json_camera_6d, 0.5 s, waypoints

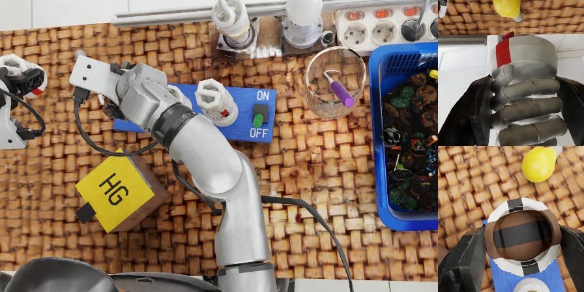R -185 -94 811, -45 -5 89, 31 -94 10, 58. L -313 -113 729, 12 -43 90, -99 4 15, 52. Camera 853, -18 -15 -97
{"right": {"position": [-0.185, -0.094, 0.811], "rotation": [-0.837, -0.324, -0.441, 0.312, -0.945, 0.101], "gripper": 0.058}, "left": {"position": [-0.313, -0.113, 0.729], "rotation": [0.100, 0.904, 0.416, -0.988, 0.040, 0.149], "gripper": 0.052}}

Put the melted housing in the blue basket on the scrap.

{"right": {"position": [-0.109, -0.143, 0.691], "rotation": [-0.757, -0.422, -0.499, 0.430, -0.897, 0.106], "gripper": 0.046}, "left": {"position": [-0.313, -0.113, 0.728], "rotation": [0.100, 0.904, 0.416, -0.988, 0.041, 0.150], "gripper": 0.040}}
